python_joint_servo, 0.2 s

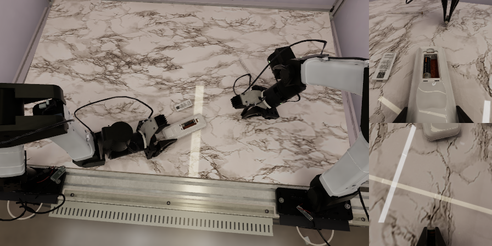R joints 19 103 56 -41 -34 -87, 249 -218 26, -16 54 -83, 96 27 0, 9. L joints -70 119 28 70 -8 -4, 174 12 12, 46 -81 -36, -87 -50 1, 51. Camera -104 -57 716, 41 4 -91, 8 -100 0
right.servo_j([0.332, 1.796, 0.972, -0.723, -0.599, -1.517])
right.gripper.move(0.009)
left.servo_j([-1.222, 2.085, 0.480, 1.219, -0.135, -0.072])
left.gripper.move(0.051)

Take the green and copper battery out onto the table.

right.servo_j([0.335, 1.809, 0.974, -0.724, -0.587, -1.512])
right.gripper.move(0.000)
left.gripper.move(0.010)
